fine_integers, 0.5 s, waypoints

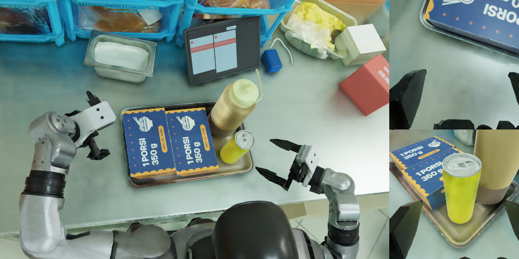R 215 -162 128, 53 76 -37, 82 -58 -1, 81. L 270 233 100, 21 -48 -85, -91 -41 1, 81. Camera -3 194 849, 36 -23 -91, -7 -97 22
21485,-16198,12777,-19895,-10183,-13473,8075,26981,23270,10045,23189,-14967,6543,8114

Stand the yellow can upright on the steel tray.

20658,-17846,13601,-19967,-9951,-13575,8140,26980,23258,10049,23170,-14982,6522,8100
